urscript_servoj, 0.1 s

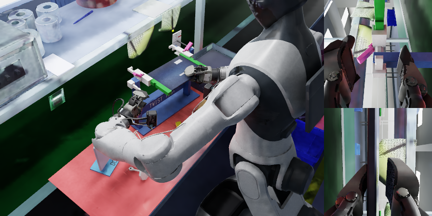R joints -79 -50 39 -131 -154 -10 20, 354 26 301, 74 68 0, 0 0 100, 20. L joints 56 -15 -38 -84 101 28 71, 380 267 299, 22 -97 0, 1 0 -100, 48. Camera -311 890 1140, 49 -52 -69, -73 -69 0
servoj([-1.3713, -0.8747, 0.6742, -2.2910, -2.6872, -0.1693, 0.3470]) # right
rq_move(214) # right
servoj([0.9726, -0.2621, -0.6613, -1.4747, 1.7619, 0.4939, 1.2318]) # left
rq_move(153) # left

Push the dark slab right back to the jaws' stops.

servoj([-1.3629, -0.8686, 0.6669, -2.2903, -2.6844, -0.1664, 0.3505]) # right
rq_move(217) # right
servoj([0.9934, -0.2337, -0.6545, -1.5140, 1.7597, 0.5143, 1.2273]) # left
